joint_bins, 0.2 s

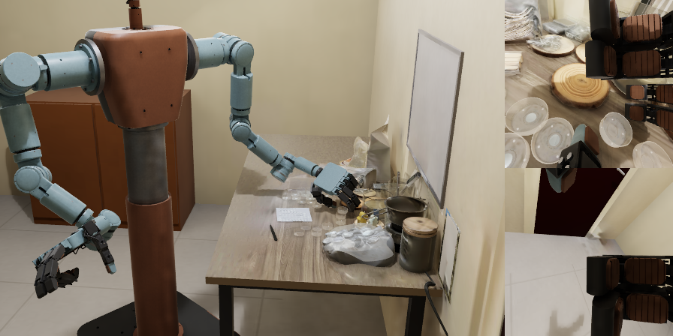R joints 111 -89 31 39 -66 -102 -17, 465 -453 178, 67 23 -70, -22 97 11, 145, tips -79 -43 124, -125 -204 92, -101 -217 86, -14 -82 62, 5 -92 53. L joints -81 -85 -144 49 -117 -65 -7, 387 596 23, -3 55 -84, 96 26 13, 54, tips -73 73 108, -81 136 115, -58 150 113, -12 82 61, 8 91 52. Torso joints 245. Base. Head 49 46. Camera 1498 -899 840, -69 64 -34, 68 73 0

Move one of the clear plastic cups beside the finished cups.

128 128 128 128 128 128 128 253 128 128 128 128 128 128 128 128 128 128 128 128 128 128 128 125 131 128 116 125 124 135 94 130 128 127 128 128 128 128 128 128 128 128 128 128 128 128 128 128 128 128 128 128
